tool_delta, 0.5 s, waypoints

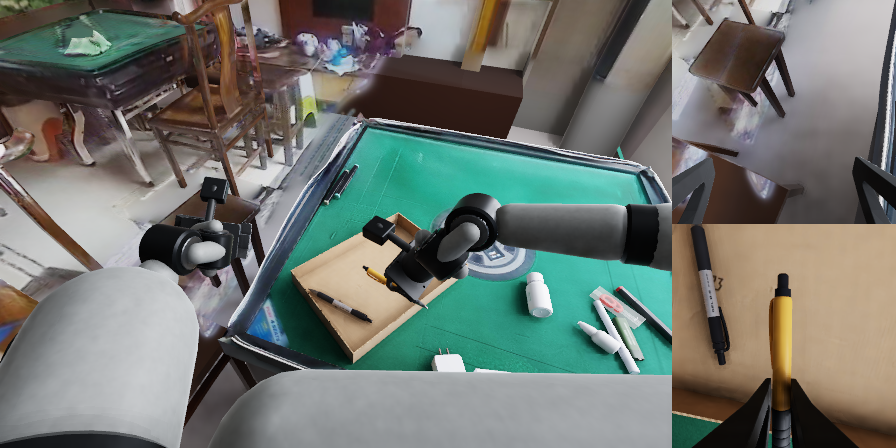R 103 527 356, -30 92 25, 64 0 77, 12. L -245 501 465, -13 66 74, 98 20 -1, 89. Base. Camera 605, -1 72 70, 100 1 0

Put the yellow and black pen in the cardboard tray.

R550475533502500497488 L500500500 B500500500
